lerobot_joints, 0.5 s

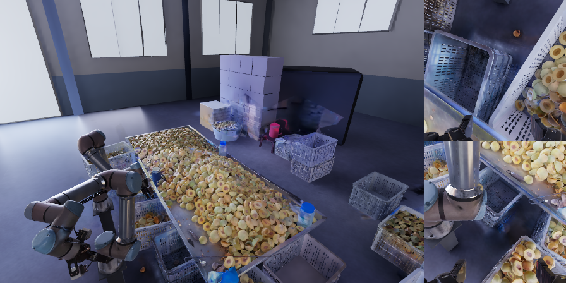R joints -42 -107 94 -49 -78 2, -8 -600 786, 45 19 -87, 65 -74 17, 87. L joints 44 -97 143 -162 -98 -69, 366 66 515, 21 -41 -89, -32 83 -46, 76. Camera 106 -1429 1685, 45 79 -41, 87 -50 0
{"right_j1.pos": -41.6, "right_j2.pos": -107.4, "right_j3.pos": 94.0, "right_j4.pos": -49.3, "right_j5.pos": -77.7, "right_j6.pos": 2.4, "right_grip.pos": 99, "left_j1.pos": 44.3, "left_j2.pos": -97.0, "left_j3.pos": 143.0, "left_j4.pos": -162.0, "left_j5.pos": -98.2, "left_j6.pos": -68.7, "left_grip.pos": 87}

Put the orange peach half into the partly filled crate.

{"right_j1.pos": -41.6, "right_j2.pos": -107.4, "right_j3.pos": 94.0, "right_j4.pos": -49.3, "right_j5.pos": -77.7, "right_j6.pos": 2.4, "right_grip.pos": 100, "left_j1.pos": 40.2, "left_j2.pos": -76.3, "left_j3.pos": 113.6, "left_j4.pos": -150.2, "left_j5.pos": -89.9, "left_j6.pos": -53.5, "left_grip.pos": 86}
